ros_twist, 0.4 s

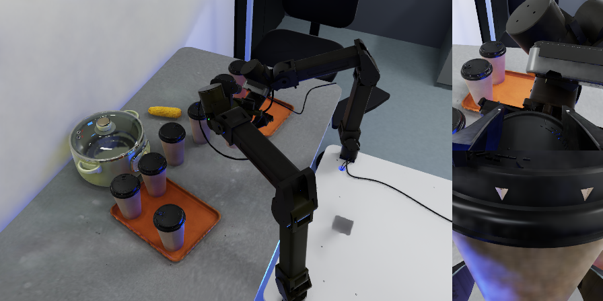R 325 -20 244, 16 92 -36, 98 -18 -1, 71. L 325 -38 342, 11 -94 -33, -99 -11 0, 45. Camera -51 839 1111, 30 -63 -72, -90 -43 0

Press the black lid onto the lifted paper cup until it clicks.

right_twist: {linear: {x: 0.002, y: -0.001, z: -0.002}, angular: {x: 0.00, y: 0.00, z: 0.00}}
right_gripper: {position: 0.031}
left_twist: {linear: {x: 0.000, y: -0.001, z: 0.001}, angular: {x: 0.00, y: -0.01, z: 0.00}}
left_gripper: {position: 0.044}
